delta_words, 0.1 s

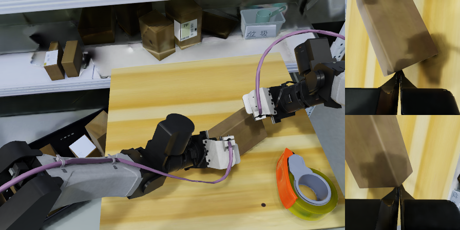R 191 595 442, -63 73 25, -23 -49 84, 0. L 52 629 361, 72 50 48, 14 57 -81, 0. Camera 794, -5 81 59, 100 6 0

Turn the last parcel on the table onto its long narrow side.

R left 21 down 17 near 12 tipaway 2 ccw 8 tipleft 1 L left 1 up 16 near 7 tipaway 8 cw 5 tipleft 1 open 1
